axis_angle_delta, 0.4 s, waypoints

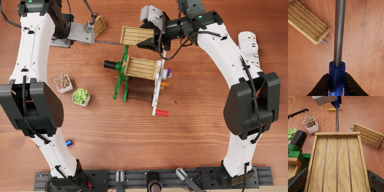R 437 21 200, 11 86 -50, 99 -14 -1, 62. L 467 269 159, 26 2 -97, -96 14 -26, 15. Camera 27 19 880, 30 0 -95, -3 -100 -1

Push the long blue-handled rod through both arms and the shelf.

right position: 0.0 0.0 -0.2; rotation: -0.09 0.48 0.87 0.6; gripper: 2.1
left position: 0.1 0.1 -0.3; rotation: -0.90 0.18 0.41 0.4; gripper: 0.0
